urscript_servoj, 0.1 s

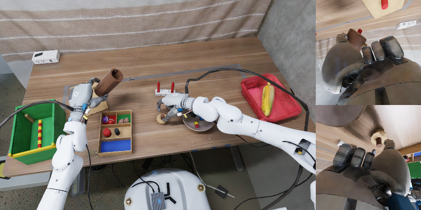R joints -25 -52 -59 -115 -22 -23 22, 512 -18 60, -5 26 -97, -98 -19 0, 43, tips -53 -136 235, -50 -188 235, -20 -142 134, 1 -143 131, 21 -149 124. L joints 61 40 10 -106 37 9 6, 624 240 167, 56 -32 -76, 81 38 44, 57, tips -71 133 220, -73 204 220, -32 149 122, -11 150 120, 9 156 113. Camera 68 86 850, 53 -10 -84, -18 -98 0
servoj([-0.4328, -0.9001, -1.0385, -2.0070, -0.3903, -0.4043, 0.3787]) # right
rq_move(140) # right
set_thumb([-0.053, -0.136, 0.235]) # right
set_index([-0.050, -0.188, 0.235]) # right
set_middle([-0.020, -0.142, 0.134]) # right
set_ring([0.001, -0.143, 0.131]) # right
set_little([0.021, -0.149, 0.124]) # right
servoj([1.0602, 0.6937, 0.1779, -1.8441, 0.6402, 0.1564, 0.1022]) # left
rq_move(101) # left
set_thumb([-0.071, 0.133, 0.220]) # left
set_index([-0.073, 0.204, 0.220]) # left
set_middle([-0.032, 0.149, 0.122]) # left
set_ring([-0.011, 0.150, 0.120]) # left
set_little([0.009, 0.156, 0.113]) # left

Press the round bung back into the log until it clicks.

servoj([-0.4389, -0.8935, -1.0469, -1.9839, -0.3945, -0.3883, 0.3636]) # right
rq_move(132) # right
set_index([-0.049, -0.188, 0.235]) # right
rq_move(217) # left
set_index([-0.072, 0.204, 0.221]) # left
set_little([0.009, 0.157, 0.113]) # left
